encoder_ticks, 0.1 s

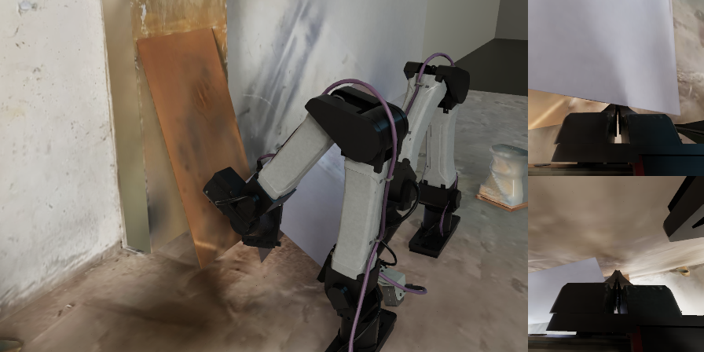R joints 85 103 56 -30 22 -95, 127 98 29, 39 16 -91, 1 98 18, 0. L joints -6 85 34 -6 55 51, 268 77 63, 22 -84 -49, -97 -26 1, 0. Camera -260 922 631, 50 -78 -39, -84 -54 -1
3012,3222,2680,1701,2298,967,0,1974,3018,2433,1977,2670,2629,0

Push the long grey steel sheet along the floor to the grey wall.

2998,3230,2664,1718,2299,953,0,1978,3017,2433,1980,2667,2626,0
